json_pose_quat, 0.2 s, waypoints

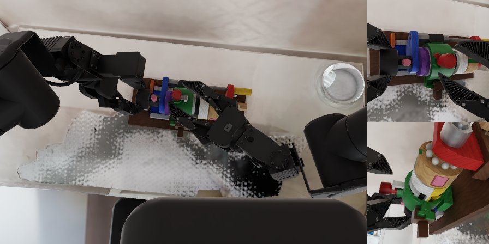R 337 64 129, 54 77 -35, -84 53 -15, 44. L 346 155 68, -2 -47 -88, -100 4 0, 44. Camera 135 36 855, 21 2 -98, 9 -100 0
{"right": {"position": [0.337, 0.064, 0.129], "rotation": [0.526, -0.433, 0.698, 0.222], "gripper": 0.044}, "left": {"position": [0.346, 0.155, 0.068], "rotation": [0.173, 0.672, -0.700, 0.166], "gripper": 0.044}}

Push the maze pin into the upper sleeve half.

{"right": {"position": [0.341, 0.065, 0.135], "rotation": [0.485, -0.502, 0.680, 0.223]}, "left": {"gripper": 0.000}}
